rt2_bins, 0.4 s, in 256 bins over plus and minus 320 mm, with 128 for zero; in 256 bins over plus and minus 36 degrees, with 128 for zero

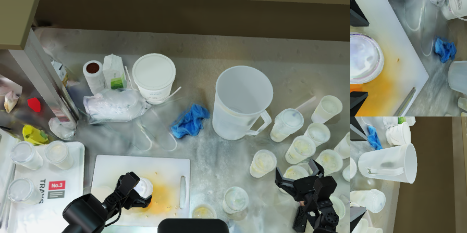R 359 -326 293, 93 26 -26, 28 -96 1, 107. L 322 168 24, 55 -45 -70, -63 -77 0, 107. Camera 22 42 1268, 44 1 -90, 5 -100 1

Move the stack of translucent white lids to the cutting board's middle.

0 128 128 128 128 128 128 0 124 131 139 128 128 128 0
